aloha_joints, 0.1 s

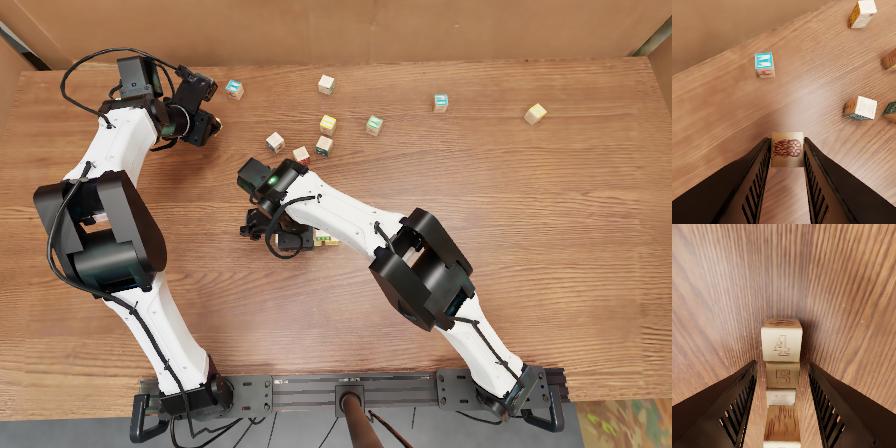R joints 49 138 112 -65 0 -40, 304 104 25, 1 1 -100, 100 0 1, 55. L joints 11 130 101 -33 21 33, 546 293 83, 51 -28 -82, -47 -88 1, 29. Camera 66 33 790, 32 -1 -95, -3 -100 0
[0.196, 2.263, 1.759, -0.576, 0.361, 0.581, 0.31, 0.861, 2.407, 1.955, -1.129, -0.008, -0.697, 0.58]

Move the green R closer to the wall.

[0.209, 2.198, 1.698, -0.619, 0.470, 0.775, 0.20, 0.861, 2.374, 2.055, -1.225, -0.010, -0.697, 0.59]
